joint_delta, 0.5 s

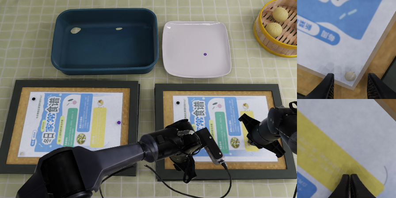R joints -3 87 -42 -1 44 46, 253 -309 42, 9 0 -100, -72 -69 -6, 0. L joints -66 120 -93 2 64 -2, 192 -89 47, 2 -5 -100, -89 -45 0, 30. Camera 3 -7 866, 41 1 -91, 2 -100 0

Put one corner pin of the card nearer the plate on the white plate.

R494513501506492502500 L500489488505507499501
